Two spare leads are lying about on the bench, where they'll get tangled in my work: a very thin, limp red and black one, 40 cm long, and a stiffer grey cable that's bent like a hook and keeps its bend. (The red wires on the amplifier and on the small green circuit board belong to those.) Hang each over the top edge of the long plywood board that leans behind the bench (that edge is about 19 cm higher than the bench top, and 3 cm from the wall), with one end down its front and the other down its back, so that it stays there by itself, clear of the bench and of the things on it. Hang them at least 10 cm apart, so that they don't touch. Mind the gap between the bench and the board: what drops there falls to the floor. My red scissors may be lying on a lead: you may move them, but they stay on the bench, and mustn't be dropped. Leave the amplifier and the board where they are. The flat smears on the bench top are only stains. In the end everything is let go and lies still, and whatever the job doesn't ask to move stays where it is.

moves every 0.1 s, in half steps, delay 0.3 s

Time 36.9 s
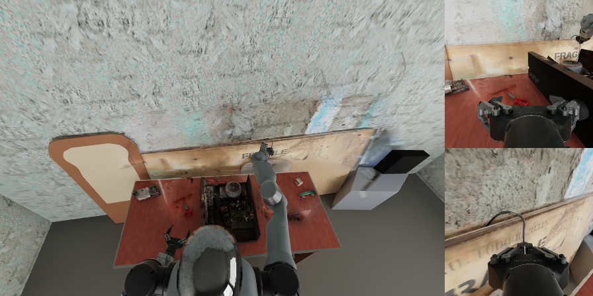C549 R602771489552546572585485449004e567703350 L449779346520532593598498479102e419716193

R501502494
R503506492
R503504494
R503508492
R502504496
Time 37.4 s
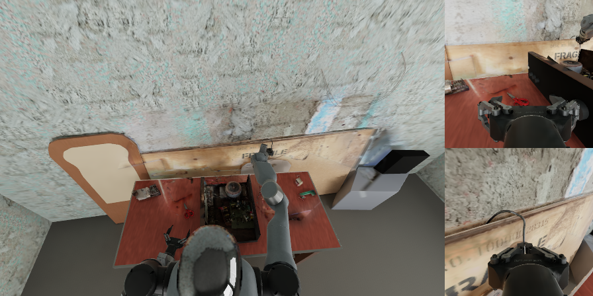C549 R602772488551546572585485449004e568703350 L449779346520532593598498479102e419716193

R504504498
R504506500
R502508498
R500504498
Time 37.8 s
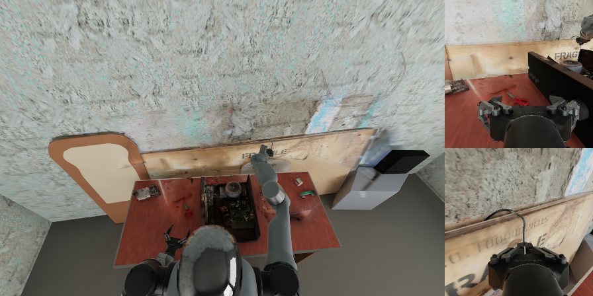C549 R602773488551546572585485449004e570702350 L449779346520532593598498479102e419716193

hold
hold
hold
R502494500498500500497
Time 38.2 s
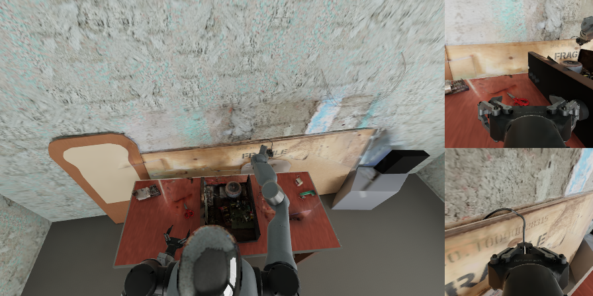C549 R602774488551546572585485449004e569703350 L449779346520532593598498479102e419716193

R502488500496498500497
R502472502494494499497
R502462502492490499497
R499458508494490499497
R497460512494490499497
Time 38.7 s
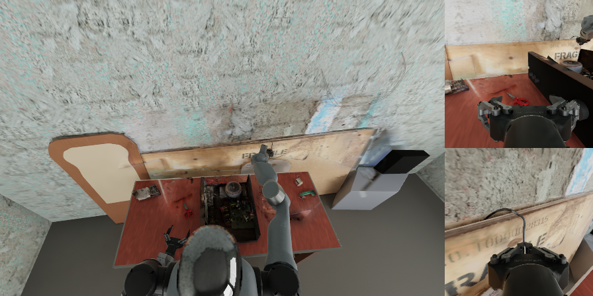C549 R602772487550548572586483452004e571700350 L449779346520532593598498479102e419716193

R493470511494492499497
R497470510496494500497
R499482508
R502490504
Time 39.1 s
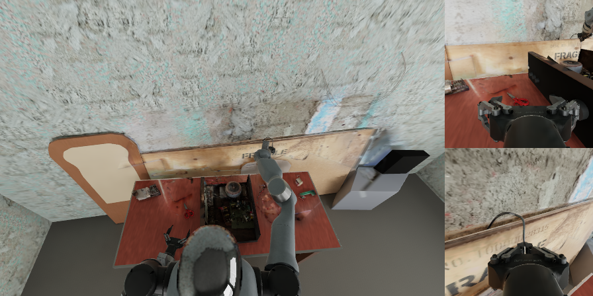C549 R602765489546552572589480458004e575694350 L449779346520532593598498479102e419716193

hold
hold
hold
hold
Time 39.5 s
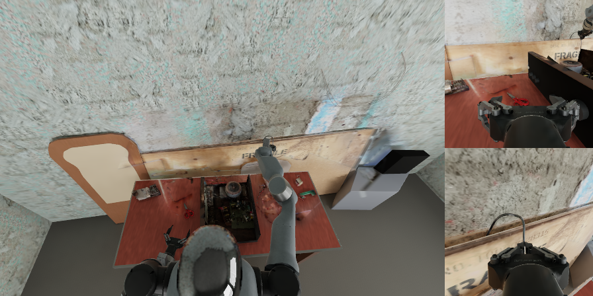C549 R602763490545552573589480459004e575692350 L449779346520532593598498479102e419716193

R498506502
R498512502
R498522500
R498530500
R498522500
R498518500500498498497
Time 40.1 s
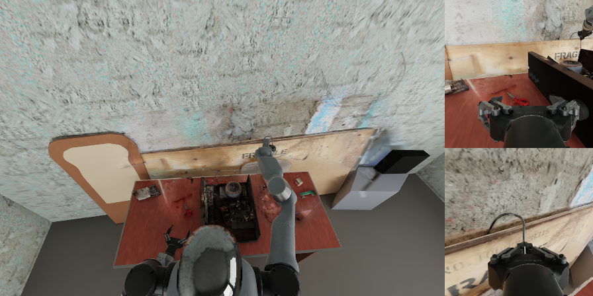C549 R602764490545552573589480459004e574693350 L449779346520532593598498479102e419716193

R498516502
R498520500
R498516500
R500508502
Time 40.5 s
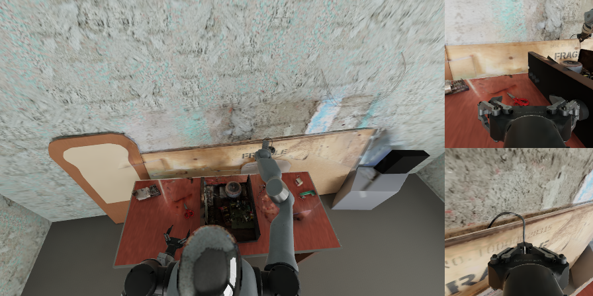C549 R602769490544552573589479460004e572697350 L449779346520532593598498479102e419716193

R500506502
R498510500
R498514500
R498514500
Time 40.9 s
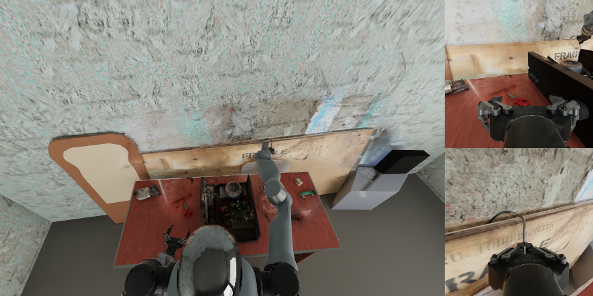C549 R602771490544552573589479460004e571700350 L449779346520532593598498479102e419716193

R498508500
hold
hold
hold
